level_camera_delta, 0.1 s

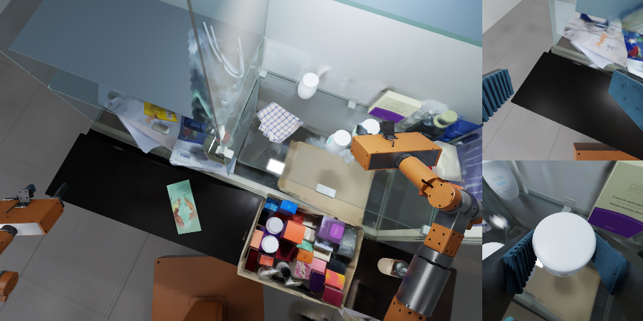R 342 679 268, -4 70 71, 100 -1 6, 45. L -566 793 128, -3 67 74, 100 0 4, 88. Base. Camera 1069, 0 97 26, 100 0 0

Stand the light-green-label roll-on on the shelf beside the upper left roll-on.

R509503463500504500455 L500500500500500500500 B500500500
